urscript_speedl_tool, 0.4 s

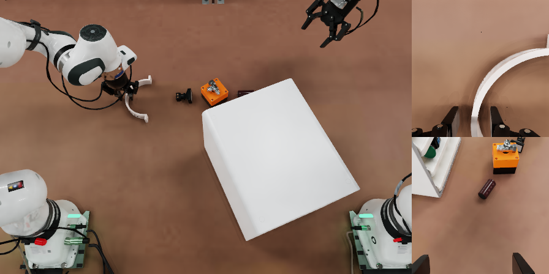R 339 812 689, -48 82 -32, -55 0 83, 89. L -329 995 578, 0 100 0, 100 0 2, 37. Camera 1019, -2 93 38, 100 2 0

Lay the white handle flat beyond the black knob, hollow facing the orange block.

speedl(in_tool([0.000, 0.000, 0.000, 0.00, 0.00, 0.00]), a=5) # right
rq_move(0) # right
speedl(in_tool([0.000, 0.000, 0.000, 0.00, 0.00, 0.00]), a=5) # left
rq_move(152) # left
